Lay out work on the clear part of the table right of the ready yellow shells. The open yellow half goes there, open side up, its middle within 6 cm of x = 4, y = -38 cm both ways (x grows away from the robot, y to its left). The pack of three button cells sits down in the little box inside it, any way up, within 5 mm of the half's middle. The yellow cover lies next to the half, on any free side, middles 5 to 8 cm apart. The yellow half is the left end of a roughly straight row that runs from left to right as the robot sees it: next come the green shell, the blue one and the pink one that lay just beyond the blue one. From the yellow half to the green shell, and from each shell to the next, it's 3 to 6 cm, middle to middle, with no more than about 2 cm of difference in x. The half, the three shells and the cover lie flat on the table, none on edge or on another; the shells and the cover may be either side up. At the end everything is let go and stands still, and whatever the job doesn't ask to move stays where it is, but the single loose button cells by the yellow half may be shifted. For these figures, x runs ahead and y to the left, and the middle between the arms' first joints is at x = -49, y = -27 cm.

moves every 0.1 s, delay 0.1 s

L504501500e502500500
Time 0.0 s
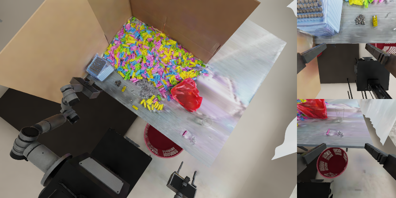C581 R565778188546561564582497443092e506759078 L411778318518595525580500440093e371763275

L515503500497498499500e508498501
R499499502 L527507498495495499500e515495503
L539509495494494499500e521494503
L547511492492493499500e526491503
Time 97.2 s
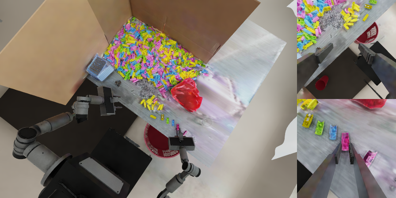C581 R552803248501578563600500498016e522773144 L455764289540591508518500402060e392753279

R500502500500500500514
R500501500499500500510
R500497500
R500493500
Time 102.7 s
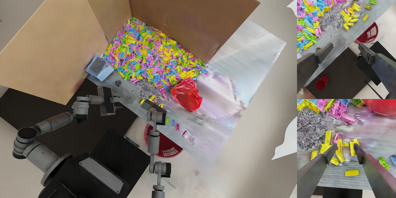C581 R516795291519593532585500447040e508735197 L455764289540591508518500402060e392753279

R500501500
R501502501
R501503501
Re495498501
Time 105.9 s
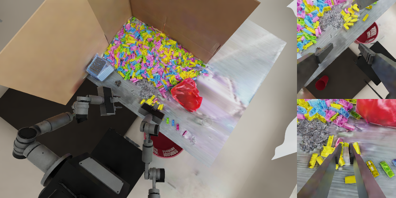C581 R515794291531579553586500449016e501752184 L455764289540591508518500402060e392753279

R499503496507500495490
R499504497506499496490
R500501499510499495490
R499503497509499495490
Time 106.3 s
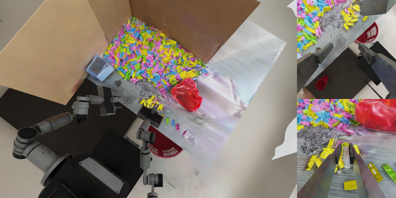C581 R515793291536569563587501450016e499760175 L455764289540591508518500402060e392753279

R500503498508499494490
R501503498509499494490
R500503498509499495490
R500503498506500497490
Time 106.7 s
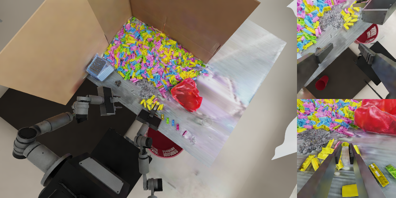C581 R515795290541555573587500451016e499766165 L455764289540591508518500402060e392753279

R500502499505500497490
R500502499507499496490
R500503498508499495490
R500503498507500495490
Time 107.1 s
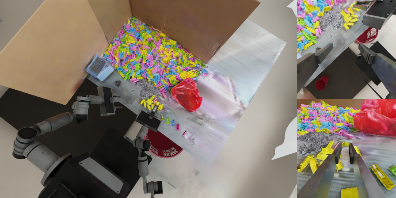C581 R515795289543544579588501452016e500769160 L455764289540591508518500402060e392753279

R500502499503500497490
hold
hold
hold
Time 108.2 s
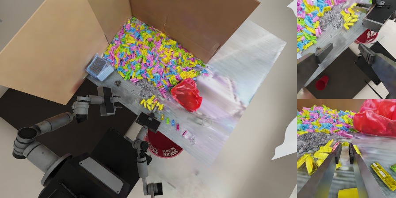C581 R515797289544539581588500452016e500770157 L455764289540591508518500402060e392753279

R501503502
R501502501
hold
R500501500
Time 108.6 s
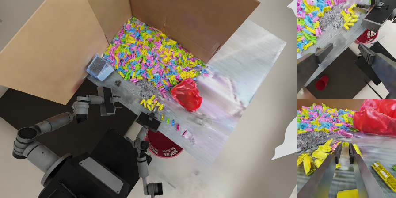C581 R516798289544539581588500452016e500770158 L455764289540591508518500402060e392753279

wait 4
R500500500500500500514
R500500500500500500513
R500501500500500500507
hold
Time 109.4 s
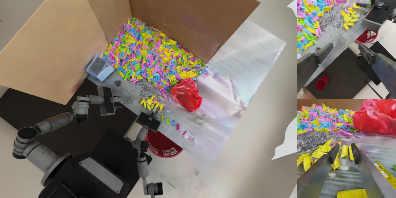C581 R516799289544539581588500452028e500770158 L455764289540591508518500402060e392753279

hold
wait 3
R500496500
R500492500
R499488499494500504500
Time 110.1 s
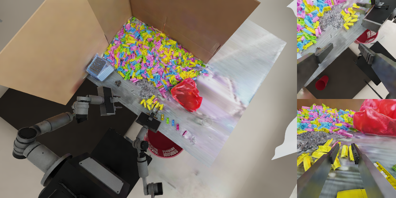C581 R516798289544539581588500452028e500770158 L455764289540591508518500402060e392753279

R498485497488500508500
R497480498488500510500
R497479498487500509500
R498487500493500505500
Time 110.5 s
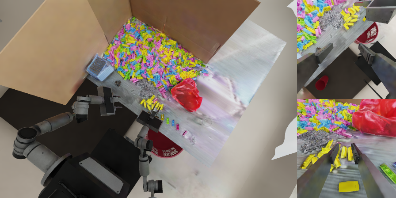C581 R516791287540557572587500452028e499767163 L455764289540591508518500402060e392753279

R499496501
hold
hold
hold
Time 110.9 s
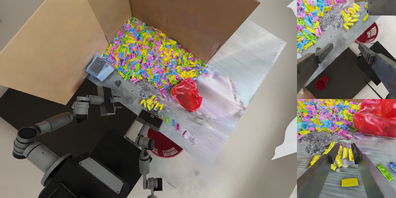C581 R515788288538560570588501452028e498764168 L455764289540591508518500402060e392753279

hold
R498503502499500499500e499498503
R496510506496500497500e496493510
R494515509493500494500e494488517
R493515509492500491500e493485521
R494512508492500491500e493485518
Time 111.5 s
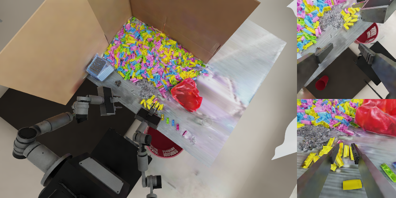C581 R514793289541563566587494452028e497762171 L455764289540591508518500402060e392753279

R496506505495500494500e494489512
R498500502e498497504
hold
hold
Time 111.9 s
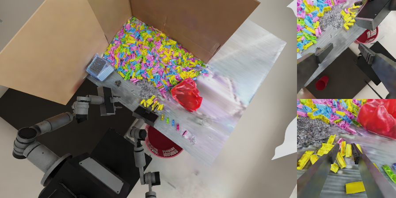C581 R512797292547563562586483453028e495758176 L455764289540591508518500402060e392753279

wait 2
R501502500
R501503500
R500503500
R500503500
R500503499
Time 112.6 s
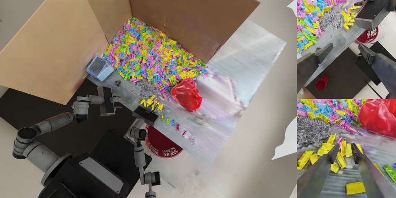C581 R512797292546563562586483453028e495758176 L455764289540591508518500402060e392753279

R500504499
R500504500
R501503500
R501503499
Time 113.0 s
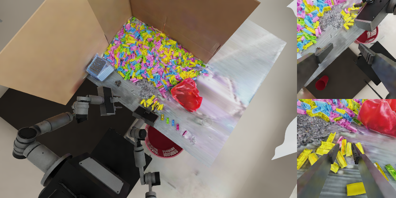C581 R512799292546563562586483453028e495758176 L455764289540591508518500402060e392753279

R500502500
R500502500
R501503499e506501500
R501503499e507502500
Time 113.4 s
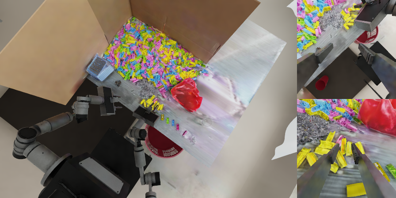C581 R512800291546563562586483453028e496758176 L455764289540591508518500402060e392753279

R501502500
R502500499
R502500498
R503500498
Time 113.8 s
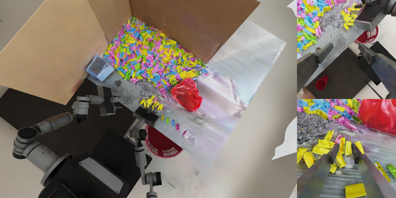C581 R513801291547563562586483452028e497759176 L455764289540591508518500402060e392753279

R502500498
R502500498
R502500498
R502500498
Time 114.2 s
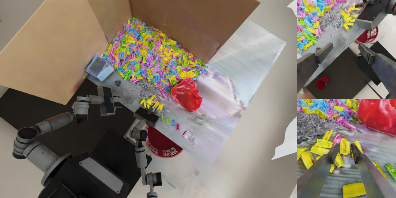C581 R514801290547563562586483452028e498760175 L455764289540591508518500402060e392753279

R502500498
R503500498
R503500499
hold
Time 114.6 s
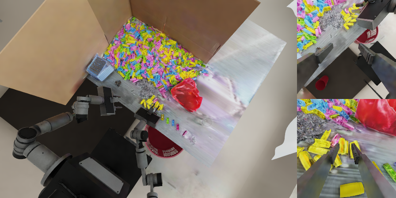C581 R515800289547563562586483452028e498760174 L455764289540591508518500402060e392753279

hold
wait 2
R500497500
R499493500
R499489499
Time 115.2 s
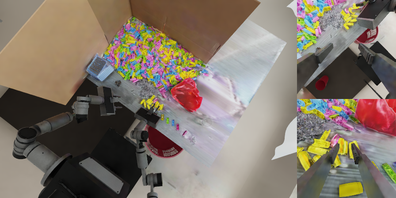C581 R515800289547563562586483452028e499760174 L455764289540591508518500402060e392753279

R499486499
R504480484498498504540
R509475468496496508540
R511475463495497509536
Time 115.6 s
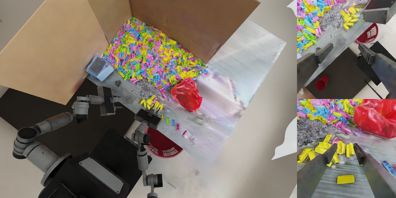C581 R516791285542566561588485455045e500761173 L455764289540591508518500402060e392753279

R511476464495497509523
R511474465496497509510
R512475464496497509500
R511474464495496508500
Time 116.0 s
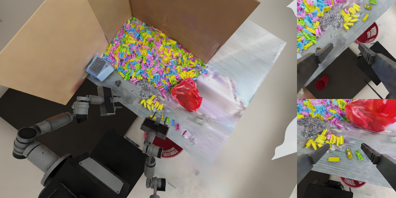C581 R521781268530576558592494460075e504764169 L455764289540591508518500402060e392753279

R511474464495496508500
R507484480498499505500
R502497496
hold
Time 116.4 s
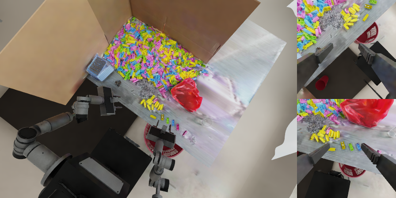C581 R525772257521581555593500464075e508763171 L455764289540591508518500402060e392753279

hold
hold
hold
hold
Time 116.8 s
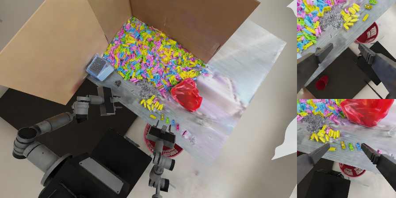C581 R525773257521581555593500464075e508763171 L455764289540591508518500402060e392753279

hold
hold
hold
hold
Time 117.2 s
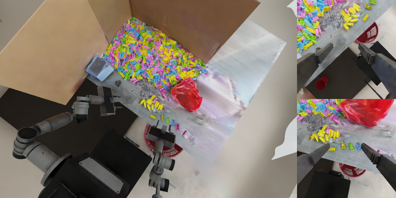C581 R525773257521581555593500464075e508763171 L455764289540591508518500402060e392753279

hold
hold
hold
hold
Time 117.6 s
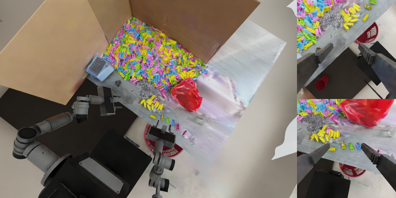C581 R525773257521581555593500464075e508763171 L455764289540591508518500402060e392753279

done
